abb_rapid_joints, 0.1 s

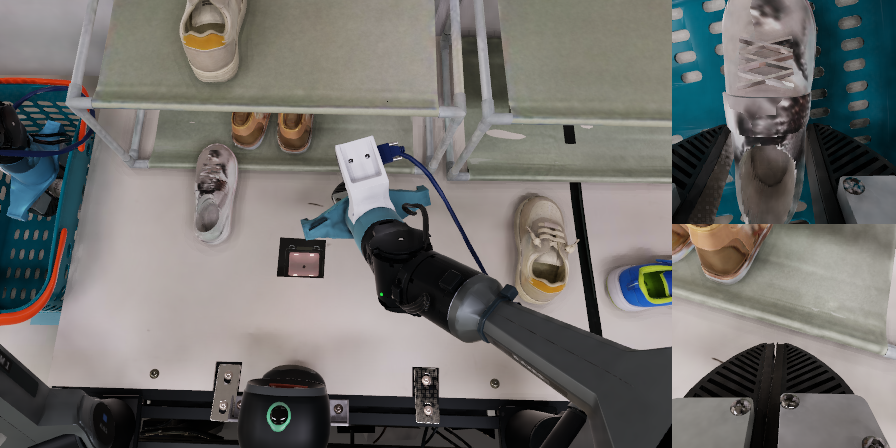R joints 48 96 -49 -63 23 86, 330 -40 219, 63 20 -75, 31 -95 1, 0. L joints 20 127 -78 13 41 -67, 371 472 68, 3 16 -99, 98 -19 -1, 46. Camera 88 -18 846, 29 0 -96, 3 -100 0
T_ROB_R: MoveAbsJ [47.7,96.0,-48.9,-63.0,22.6,85.7], vmax, fine, tool0;
T_ROB_R: g_MoveTo 0.0;
T_ROB_L: MoveAbsJ [20.1,127.2,-77.5,12.6,40.5,-66.7], vmax, fine, tool0;
T_ROB_L: g_MoveTo 46.2;

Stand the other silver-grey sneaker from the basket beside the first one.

T_ROB_L: MoveAbsJ [19.9,126.2,-78.8,12.0,42.9,-66.8], vmax, fine, tool0;
T_ROB_L: g_MoveTo 1.9;
